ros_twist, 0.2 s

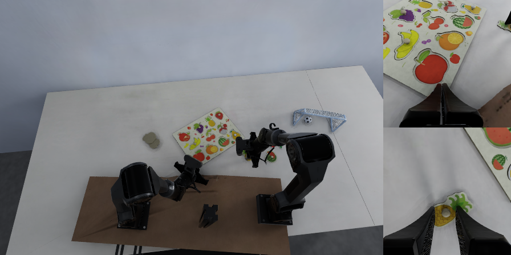R 239 -229 17, 1 14 -99, 99 -10 -1, 25. L 191 14 16, 61 -41 -68, -55 -83 0, 0. Camera -98 40 976, 46 -1 -89, -3 -100 -1

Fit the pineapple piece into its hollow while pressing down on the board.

right_twist: {linear: {x: 0.000, y: 0.000, z: 0.000}, angular: {x: 0.00, y: 0.00, z: 0.00}}
right_gripper: {position: 0.025}
left_twist: {linear: {x: 0.000, y: 0.000, z: 0.000}, angular: {x: 0.00, y: 0.00, z: 0.00}}
left_gripper: {position: 0.000}
